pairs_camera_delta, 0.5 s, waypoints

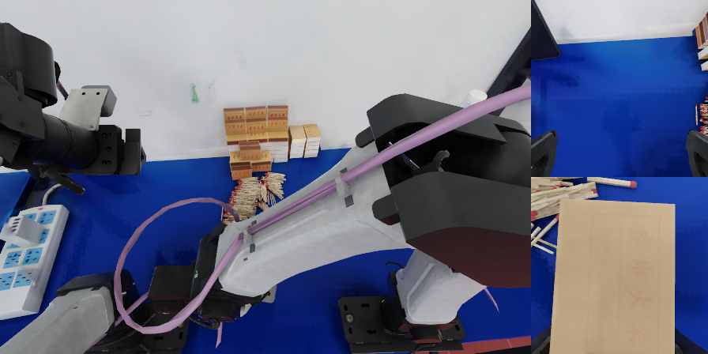R -23 173 522, 11 15 98, 98 13 -13, 50. L -254 -31 451, -3 7 100, 100 -2 3, 88. Camera 546, 1 -61 -79

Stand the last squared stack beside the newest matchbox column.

R: position x=+5 y=+0 z=+9 rotation rx=+4.2 ry=+0.8 rz=+0.5 grip=-1 | L: position x=+0 y=+0 z=+0 rotation rx=+0.0 ry=+0.0 rz=+0.1
